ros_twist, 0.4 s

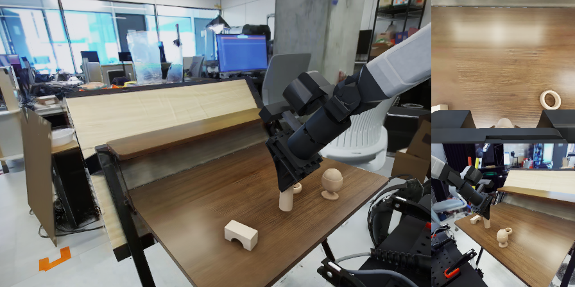R 517 28 79, 63 3 -77, 6 -100 1, 26. Camera 221 419 363, 77 -53 -36, -58 -82 -4

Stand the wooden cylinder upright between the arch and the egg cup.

twist: {linear: {x: -0.001, y: 0.001, z: -0.018}, angular: {x: 0.00, y: -0.01, z: 0.00}}
gripper: {position: 0.015}
